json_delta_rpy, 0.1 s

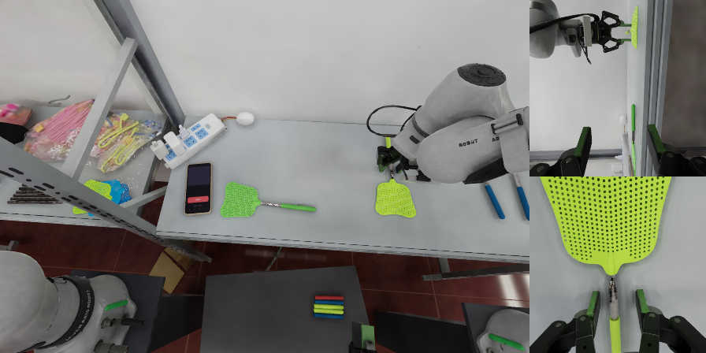R 421 -260 12, 0 1 -100, 2 100 1, 45. L 12 -125 62, 100 -5 -1, -1 -2 -100, 64. Camera 62 65 659, 43 6 -90, 8 -100 -3

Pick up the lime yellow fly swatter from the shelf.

{}
